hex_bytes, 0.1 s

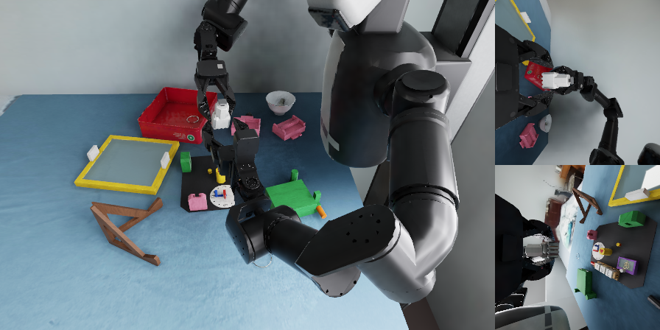R -78 484 707, 20 54 -82, 95 9 29, 46. L -68 475 674, -28 -12 95, 95 9 29, 62. Camera 724, 0 68 73, 100 0 0

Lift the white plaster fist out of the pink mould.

800800800800800800FFF80080280D800800800546
